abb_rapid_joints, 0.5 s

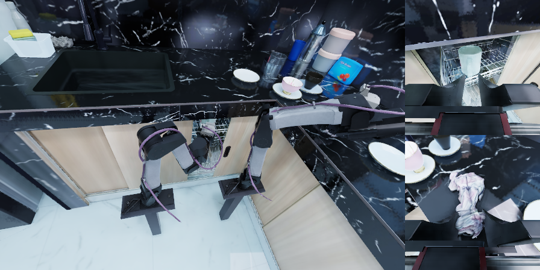R joints -120 79 108 -87 -65 -55, 6 -499 32, 67 -66 -36, -70 -71 0, 54. L joints -70 97 25 85 -46 11, 249 -79 -187, 91 -38 16, -39 -92 -1, 33. Camera -331 150 416, 65 -24 -72, -22 -97 11
T_ROB_R: MoveAbsJ [-120.2,78.9,108.2,-86.6,-64.8,-54.5], vmax, fine, tool0;
T_ROB_R: g_MoveTo 54.0;
T_ROB_L: MoveAbsJ [-70.0,96.9,25.1,85.4,-46.2,10.6], vmax, fine, tool0;
T_ROB_L: g_MoveTo 33.4;

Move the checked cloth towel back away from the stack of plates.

T_ROB_R: MoveAbsJ [-120.4,78.0,106.0,-85.5,-64.5,-54.2], vmax, fine, tool0;
T_ROB_R: g_MoveTo 87.0;
T_ROB_L: g_MoveTo 34.2;
